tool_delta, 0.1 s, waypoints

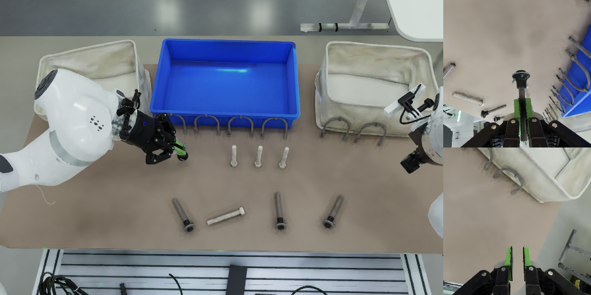R 416 663 360, 24 89 39, 79 -41 45, 16. L -121 753 424, 58 82 6, 16 -18 97, 8. Camera 853, -2 87 49, 100 2 0

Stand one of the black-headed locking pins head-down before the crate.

R500501500500500500501 L511506510502490490492
